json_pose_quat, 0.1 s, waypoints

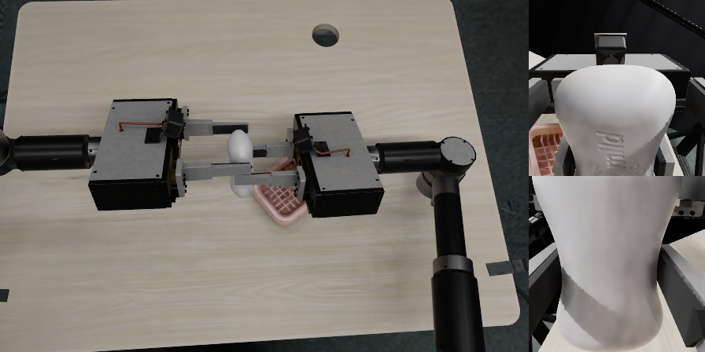R 527 -111 141, -4 100 5, 90 6 -44, 40. L 541 -107 171, 0 -100 0, -89 0 45, 67. Camera 343 -105 679, 30 -6 -95, -5 -100 5
{"right": {"position": [0.527, -0.111, 0.141], "rotation": [0.624, -0.576, -0.375, -0.372], "gripper": 0.040}, "left": {"position": [0.541, -0.107, 0.171], "rotation": [0.603, 0.603, -0.370, 0.368], "gripper": 0.067}}

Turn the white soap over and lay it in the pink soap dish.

{"right": {"position": [0.527, -0.123, 0.140], "rotation": [0.615, -0.580, -0.390, -0.365], "gripper": 0.035}, "left": {"position": [0.541, -0.107, 0.172], "rotation": [0.602, 0.607, -0.369, 0.365], "gripper": 0.071}}
